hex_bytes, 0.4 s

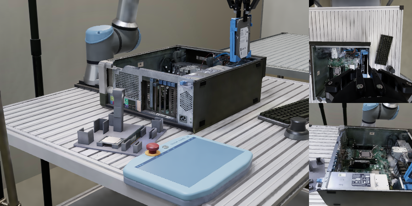R 308 174 1556, 1 100 0, 76 0 -65, 24. Camera 496, 0 30 95, 100 0 0

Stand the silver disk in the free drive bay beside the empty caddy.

7FB7FC9E2800800800FFA
